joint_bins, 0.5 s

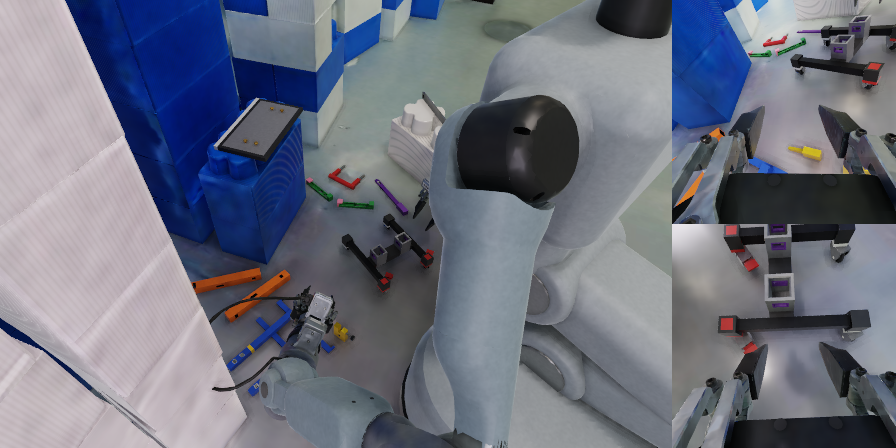R joints -40 31 -41 97 16 -15 -31, 298 -153 103, 8 51 -86, 99 -16 0, 54. L joints 96 -56 -32 -82 1 -37 37, 290 230 138, 58 -71 -41, -81 -50 -30, 55. Camera -143 566 1000, 50 -44 -75, -66 -75 0

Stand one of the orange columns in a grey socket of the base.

128 128 128 128 128 128 128 137 132 108 124 86 219 183 88 137
